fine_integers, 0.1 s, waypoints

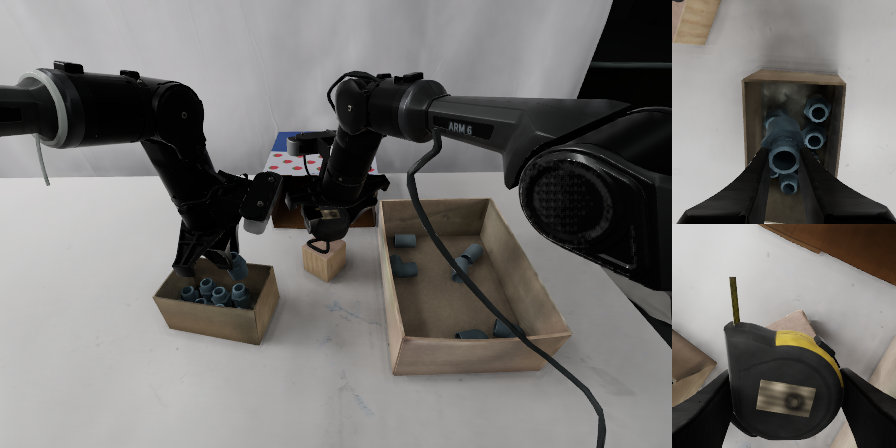R 412 -11 130, 23 23 -95, 46 -88 -10, 68. L 317 133 140, 11 -6 -99, -99 12 -11, 18. Camera -33 -29 482, 77 1 -63, 1 -100 -1
41200,-1124,12950,-28625,-6703,-4127,6760,31743,13282,13953,-20532,23209,-1852,1837

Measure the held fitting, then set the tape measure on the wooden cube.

42345,-44,8086,-29633,-6694,-2762,2630,31711,13231,13915,-20521,23254,-1866,0
